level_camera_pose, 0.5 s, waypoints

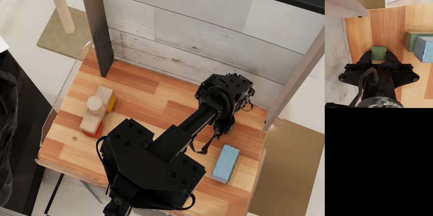R 117 766 269, 2 100 2, -41 3 -91, 28. Camera 782, 0 93 36, 100 0 0
R529691317502600502459503409028

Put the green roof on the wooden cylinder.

R525676318504600504455505411000
